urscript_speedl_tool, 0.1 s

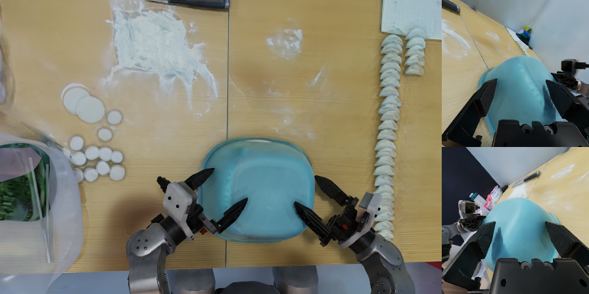R 275 768 -93, -70 21 68, 64 62 46, 82. L 123 765 -78, 79 22 57, 57 -61 -55, 82. Camera 854, 15 99 -1, 99 -15 0

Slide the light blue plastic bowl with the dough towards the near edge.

speedl(in_tool([-0.090, -0.056, -0.100, -0.11, -0.03, 0.07]), a=5) # right
rq_move(0) # right
speedl(in_tool([-0.082, 0.055, -0.099, 0.00, -0.04, -0.05]), a=5) # left
rq_move(0) # left
